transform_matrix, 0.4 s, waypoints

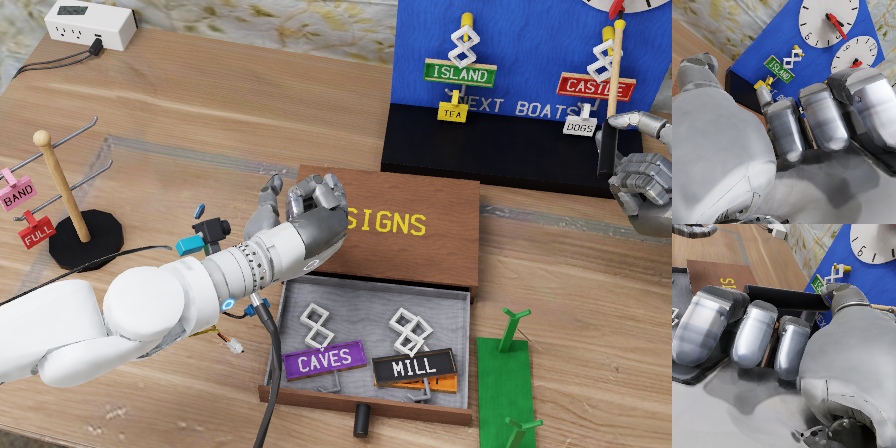R 694 -195 255, 57 81 13, 11 -23 97, 11, tips -38 -150 230, -39 -172 232, -15 -140 134, 6 -140 130, 26 -146 123. L 622 145 169, 97 25 0, 25 -97 0, 50, tips -46 141 226, -46 203 228, -16 156 126, 5 157 121, 24 162 112. Camera 36 -18 883, 59 12 -80, 20 -98 0
right matrix: -0.815 0.106 0.570 0.694 0.538 -0.229 0.811 -0.195 0.216 0.968 0.130 0.255; gripper: 0.011; thumb: -0.038 -0.150 0.230; index: -0.039 -0.172 0.232; middle: -0.015 -0.140 0.134; ring: 0.006 -0.140 0.130; little: 0.026 -0.146 0.123
left matrix: 0.002 0.253 0.968 0.622 -0.004 -0.968 0.253 0.145 1.000 -0.004 -0.001 0.169; gripper: 0.050; thumb: -0.046 0.141 0.226; index: -0.046 0.203 0.228; middle: -0.016 0.156 0.126; ring: 0.005 0.157 0.121; little: 0.024 0.162 0.112

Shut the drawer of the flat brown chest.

right matrix: -0.817 0.103 0.568 0.693 0.535 -0.231 0.812 -0.168 0.215 0.967 0.134 0.263; gripper: 0.000; thumb: -0.039 -0.149 0.230; index: -0.039 -0.171 0.232
left matrix: 0.002 0.253 0.967 0.622 -0.004 -0.967 0.253 0.145 1.000 -0.004 -0.001 0.169; gripper: 0.052; thumb: -0.046 0.142 0.226; index: -0.046 0.202 0.227
